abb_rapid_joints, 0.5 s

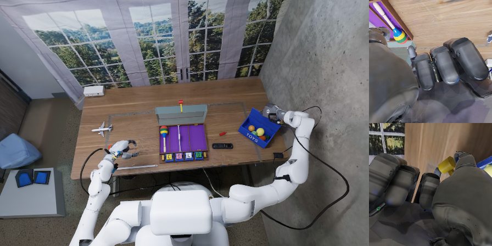R joints -11 -68 -29 -61 -116 52 -38, 634 -570 197, 52 -46 -72, -66 -75 0, 34, tips -46 -146 242, -43 -188 242, -15 -141 140, 8 -146 132, 23 -149 128. L joints 101 37 -31 -142 17 14 -28, 384 281 190, 15 -40 -90, 94 35 0, 41, tips -65 136 233, -64 184 233, -27 144 136, -6 144 133, 13 147 129. Camera -112 -8 1353, 51 0 -86, 0 -100 0
T_ROB_R: MoveAbsJ [-11.2,-68.4,-28.5,-61.1,-116.4,52.4,-38.4], vmax, fine, tool0;
T_ROB_R: g_MoveTo 33.6;
T_ROB_R: Set_thumb [-45.7,-145.8,241.6];
T_ROB_R: Set_index [-43.0,-188.1,241.9];
T_ROB_R: Set_middle [-14.6,-140.6,139.9];
T_ROB_R: Set_ring [8.3,-145.9,131.9];
T_ROB_R: Set_little [23.1,-149.1,128.3];
T_ROB_L: MoveAbsJ [101.5,37.4,-31.0,-142.4,16.6,14.0,-28.5], vmax, fine, tool0;
T_ROB_L: g_MoveTo 40.6;
T_ROB_L: Set_thumb [-64.5,136.0,233.0];
T_ROB_L: Set_index [-64.0,184.0,232.6];
T_ROB_L: Set_middle [-27.3,143.9,136.2];
T_ROB_L: Set_ring [-5.5,143.6,133.4];
T_ROB_L: Set_little [13.2,146.7,129.0];

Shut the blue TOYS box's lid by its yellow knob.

T_ROB_R: MoveAbsJ [-10.6,-68.0,-29.0,-60.5,-117.0,52.4,-39.1], vmax, fine, tool0;
T_ROB_R: g_MoveTo 11.8;
T_ROB_R: Set_thumb [-43.3,-150.1,240.3];
T_ROB_R: Set_index [-40.7,-181.3,240.1];
T_ROB_L: g_MoveTo 42.4;
T_ROB_L: Set_thumb [-64.4,136.7,232.8];
T_ROB_L: Set_index [-63.7,183.3,232.5];
